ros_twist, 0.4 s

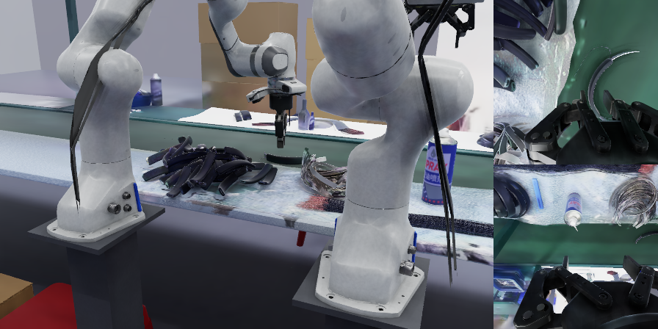R 345 -352 390, 46 -1 -89, -2 100 -2, 88. L 586 92 60, -1 -2 -100, 97 24 -2, 33. Camera -784 -407 449, 87 39 -30, 41 -91 0

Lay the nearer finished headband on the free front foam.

right_twist: {linear: {x: 0.000, y: 0.000, z: 0.000}, angular: {x: 0.00, y: 0.00, z: 0.00}}
right_gripper: {position: 0.088}
left_twist: {linear: {x: 0.001, y: -0.005, z: -0.078}, angular: {x: 0.00, y: 0.01, z: -0.01}}
left_gripper: {position: 0.034}
